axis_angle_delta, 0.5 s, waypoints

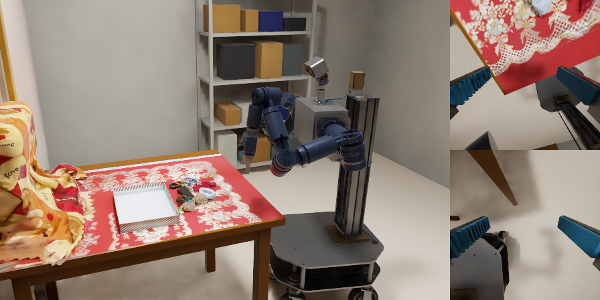R 390 -434 -82, 33 -1 -95, -3 -100 0, 92. L 498 332 186, 10 -3 -99, -22 -97 0, 92. Base. Head 0 30. Camera 813 1908 846, -13 -93 -34, -99 14 0

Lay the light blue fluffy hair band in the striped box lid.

right position: 0.0 0.0 0.0; gripper: 9.2
left rotation: -0.93 -0.27 0.25 0.1; gripper: 9.1
base: 2.4 0.1 -2.8
